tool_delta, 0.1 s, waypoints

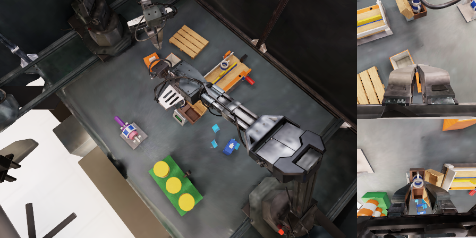R 1 714 285, 1 100 1, 74 -1 68, 26. L -77 653 472, 21 82 -53, -92 -1 -38, 0. Camera 793, -1 96 29, 100 1 0

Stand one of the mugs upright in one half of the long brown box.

R500500501500500500513 L501500499500500501500
